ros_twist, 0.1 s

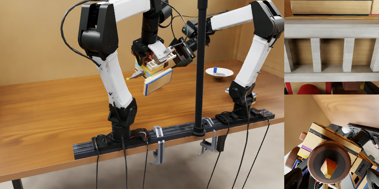R 199 -16 233, -14 92 -37, -56 -38 -74, 71. L 176 95 248, 41 -6 -91, -33 92 -20, 63. Camera -722 420 517, 87 -30 -40, -33 -95 -1

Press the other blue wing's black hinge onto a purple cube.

right_twist: {linear: {x: 0.001, y: -0.029, z: 0.008}, angular: {x: -0.02, y: 0.04, z: 0.01}}
right_gripper: {position: 0.072}
left_twist: {linear: {x: 0.000, y: 0.000, z: 0.000}, angular: {x: 0.00, y: 0.00, z: 0.00}}
left_gripper: {position: 0.023}
